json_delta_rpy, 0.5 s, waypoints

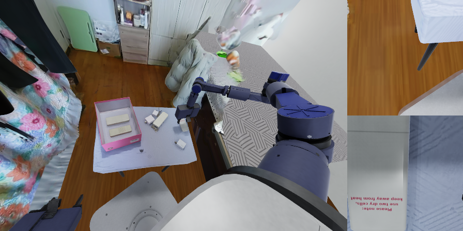R 399 -512 67, -14 4 -99, 33 95 -1, 71. L 347 160 117, 54 -34 -77, -53 -85 1, 82. Base. Head -40 62. Camera 204 -47 746, 32 -51 -80, -59 -76 25

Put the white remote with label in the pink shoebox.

{"right": {"position": {"x": -3.7, "y": -15.4, "z": 6.2}, "rotation": {"roll": 0.0, "pitch": -0.2, "yaw": 0.0}, "grip": 0.88}, "left": {"position": {"x": 0.2, "y": -0.1, "z": 0.2}}, "head": {"pan": -0.1, "tilt": 0.0}}
